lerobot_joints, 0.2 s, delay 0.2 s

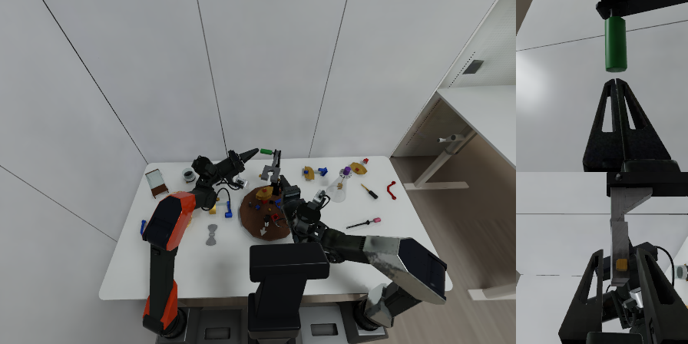R joints 59 95 -55 -42 -46 88, 323 -52 273, 98 21 -1, -1 0 -100, 25. L joints -23 123 -78 -66 -42 94, 457 26 270, 39 -88 26, 35 -12 -93, 0. Camera -75 21 831, 62 0 -79, -3 -100 -2
{"right_j1.pos": 59.0, "right_j2.pos": 94.8, "right_j3.pos": -55.0, "right_j4.pos": -42.2, "right_j5.pos": -46.5, "right_j6.pos": 88.2, "right_grip.pos": 27, "left_j1.pos": -22.6, "left_j2.pos": 123.4, "left_j3.pos": -77.8, "left_j4.pos": -66.4, "left_j5.pos": -41.8, "left_j6.pos": 94.1, "left_grip.pos": 0}

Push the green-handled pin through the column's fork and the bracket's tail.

{"right_j1.pos": 59.0, "right_j2.pos": 94.8, "right_j3.pos": -55.0, "right_j4.pos": -42.2, "right_j5.pos": -46.5, "right_j6.pos": 88.2, "right_grip.pos": 28, "left_j1.pos": -24.4, "left_j2.pos": 123.9, "left_j3.pos": -78.6, "left_j4.pos": -65.3, "left_j5.pos": -40.6, "left_j6.pos": 94.8, "left_grip.pos": 0}
